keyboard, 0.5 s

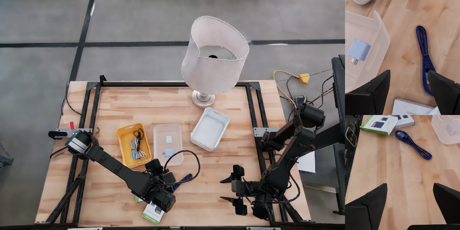R 208 932 95, -77 64 4, 8 2 100, 55. L -25 938 141, 40 85 33, 41 16 -90, 45. Camera 1036, 0 90 43, 100 0 0

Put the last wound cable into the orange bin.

L> d22 f39 s25 k3 q10 l11
